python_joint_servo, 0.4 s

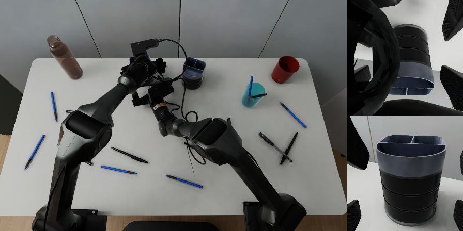R joints 47 154 -91 29 -49 -15, 507 80 48, 91 37 -20, 38 -93 -2, 100. L joints -27 137 -114 29 48 -59, 538 89 94, 54 11 -84, -23 97 -2, 100. Camera 11 -8 863, 40 -1 -92, -3 -100 0
right.servo_j([0.821, 2.685, -1.588, 0.502, -0.860, -0.257])
right.gripper.move(0.100)
left.servo_j([-0.470, 2.389, -1.981, 0.511, 0.841, -1.022])
left.gripper.move(0.100)

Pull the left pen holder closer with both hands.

right.servo_j([0.770, 2.798, -1.859, 0.506, -0.687, -0.350])
left.servo_j([-0.406, 2.579, -2.345, 0.412, 0.987, -0.836])
